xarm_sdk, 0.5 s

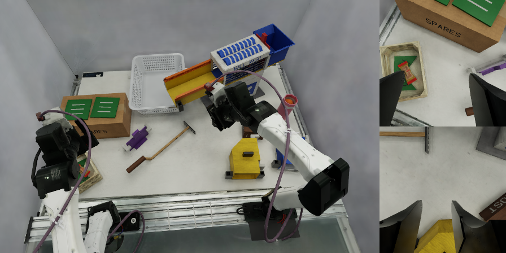R 311 -123 202, 54 42 -73, 64 -77 3, 38. L 231 371 261, 80 29 -52, 38 -92 8, 82. Camera -141 10 932, 51 -3 -86, -7 -100 -1
right.set_servo_cartesian([310.7, -122.7, 201.6, 177.9, -43.2, 41.2])
right.set_gripper_position(388)
left.set_servo_cartesian([230.6, 370.6, 260.6, 171.7, -58.2, 29.7])
left.set_gripper_position(836)

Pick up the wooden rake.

right.set_servo_cartesian([305.9, -39.9, 173.6, 176.5, -34.8, 67.3])
right.set_gripper_position(384)
left.set_servo_cartesian([213.5, 334.1, 302.1, 180.5, -64.9, 7.7])
left.set_gripper_position(850)
